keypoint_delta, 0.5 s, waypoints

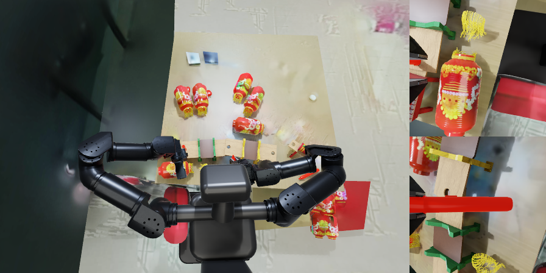R 156 1092 229, -17 85 49, -97 -6 -24, 19. L -143 1086 234, 0 100 0, -98 0 -22, 25. Camera 1326, -1 95 32, 100 1 0

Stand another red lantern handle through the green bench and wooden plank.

R497539581465436563503440570 L500500500496500499505500501
